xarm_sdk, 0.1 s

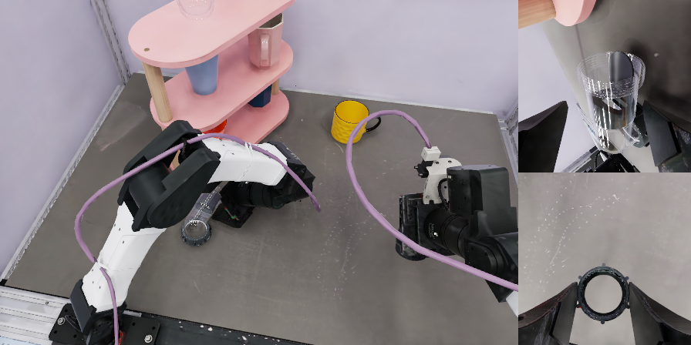R 230 -236 154, 63 17 -75, 27 -96 1, 50. L 297 177 48, 32 73 -60, -26 -54 -80, 77. Camera -119 -18 749, 59 11 -80, 18 -98 -1
right.set_servo_cartesian([230.0, -236.3, 153.7, 179.6, -41.2, 15.9])
right.set_gripper_position(482)
left.set_servo_cartesian([296.8, 177.0, 47.8, -126.9, 1.1, -24.6])
left.set_gripper_position(731)

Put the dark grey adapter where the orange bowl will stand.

right.set_servo_cartesian([230.0, -236.3, 153.8, 179.6, -41.2, 15.9])
right.set_gripper_position(91)
left.set_servo_cartesian([290.1, 156.3, 64.7, -127.2, 0.8, -24.4])
left.set_gripper_position(785)
